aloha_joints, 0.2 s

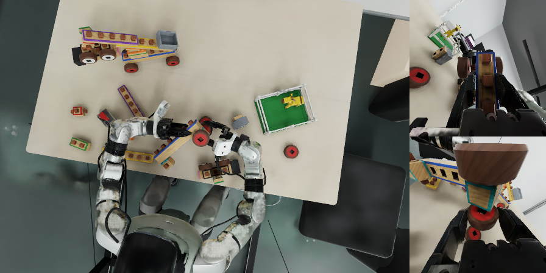R joints -50 -38 31 34 28 -28 62, 345 -32 128, 18 96 -22, 88 -6 47, 51. L joints -52 34 -11 30 -76 66 -48, 328 15 166, 17 -98 10, -47 1 88, 31. Camera 268 -50 935, 7 1 -100, 25 -97 0
[-0.915, 0.585, -0.191, 0.530, -1.327, 1.146, -0.841, 0.38, -0.874, -0.661, 0.544, 0.593, 0.481, -0.497, 1.087, 0.62]

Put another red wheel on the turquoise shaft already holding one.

[-0.915, 0.585, -0.191, 0.530, -1.327, 1.146, -0.841, 0.00, -0.875, -0.651, 0.540, 0.607, 0.490, -0.514, 1.095, 0.13]
